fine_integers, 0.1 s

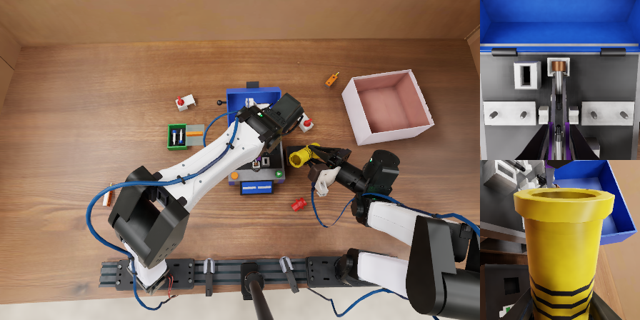R 303 -167 94, 65 70 -30, 58 -20 79, 34. L 326 -20 106, 30 1 -95, 3 -100 0, 15. Camera 63 31 787, 31 -1 -95, -1 -100 0
30273,-16707,9423,15366,19247,17972,3419,32647,-1974,10628,-31037,-414,-4721,1467

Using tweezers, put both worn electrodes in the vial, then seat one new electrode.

30264,-16702,9416,15376,19248,17974,2166,33085,-2316,14158,-31267,-486,-5415,1176
